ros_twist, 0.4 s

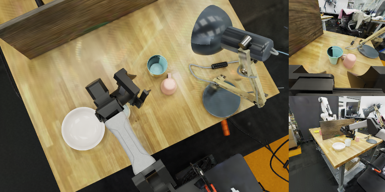R 571 -91 66, 22 -89 -39, -96 -27 7, 74. Camera 388 -4 1135, 13 -7 -99, -48 -88 0

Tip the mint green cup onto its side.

twist: {linear: {x: -0.001, y: 0.000, z: 0.001}, angular: {x: -0.01, y: 0.01, z: -0.01}}
gripper: {position: 0.074}
